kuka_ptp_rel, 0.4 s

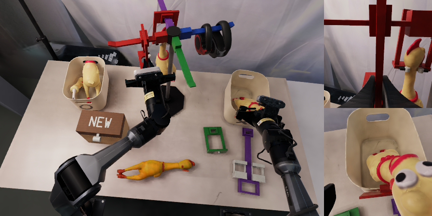R joints -4 83 -56 -10 24 16, 398 -337 235, 71 -12 -69, -20 -98 -3, 99. L joints -47 112 -91 -84 -61 74, 476 85 381, 96 27 0, 27 -96 0, 8. Camera 53 10 902, 44 2 -90, 9 -100 2

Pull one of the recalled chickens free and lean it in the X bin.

R: PTP_REL {A1 0.84, A2 -0.29, A3 0.35, A4 0.49, A5 2.17, A6 -1.02}
R: GRIP(99.4)
L: PTP_REL {A1 -0.43, A2 1.33, A3 -2.03, A4 -0.50, A5 -0.36, A6 0.84}
L: GRIP(0.0)
